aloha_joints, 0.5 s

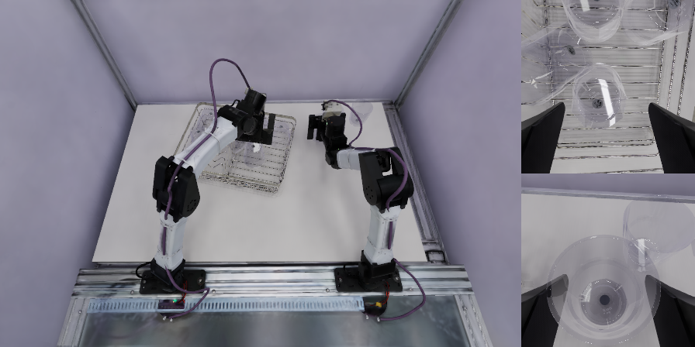R joints 12 118 66 35 9 2, 557 -212 88, 96 5 -29, 5 -100 1, 81. L joints -32 121 114 -48 -8 -17, 449 41 150, 55 -19 -81, -24 -97 6, 85. Camera -163 16 948, 51 1 -86, -1 -100 -2
[-0.556, 2.120, 1.986, -0.829, -0.135, -0.291, 0.95, 0.206, 2.065, 1.154, 0.609, 0.151, 0.029, 0.90]

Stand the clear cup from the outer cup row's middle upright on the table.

[-0.553, 2.118, 1.953, -0.837, -0.149, -0.263, 0.95, 0.205, 2.062, 1.118, 0.633, 0.147, 0.034, 0.68]
